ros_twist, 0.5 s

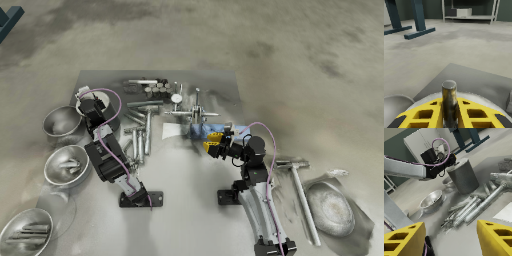R 160 -69 288, 41 91 -2, 81 -38 -45, 50. L 428 485 249, 86 51 -7, 51 -86 -1, 11. Camera -193 20 969, 52 -3 -85, -3 -100 2

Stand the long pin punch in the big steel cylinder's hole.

right_twist: {linear: {x: 0.000, y: 0.000, z: 0.000}, angular: {x: 0.00, y: -0.01, z: 0.00}}
right_gripper: {position: 0.050}
left_twist: {linear: {x: 0.000, y: 0.001, z: -0.001}, angular: {x: 0.00, y: 0.00, z: 0.00}}
left_gripper: {position: 0.000}
